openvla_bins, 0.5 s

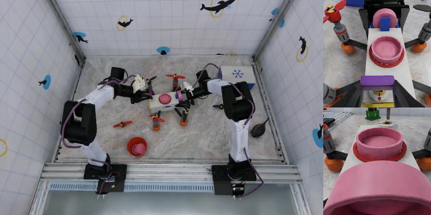R 77 -43 1020, -94 30 18, -17 -85 50, 74. L -66 -66 961, 86 10 50, 18 86 -48, 33. Camera 950, -2 -49 -87

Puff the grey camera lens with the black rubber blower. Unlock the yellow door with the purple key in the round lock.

128 128 128 128 128 128 92 128 128 128 128 128 128 0
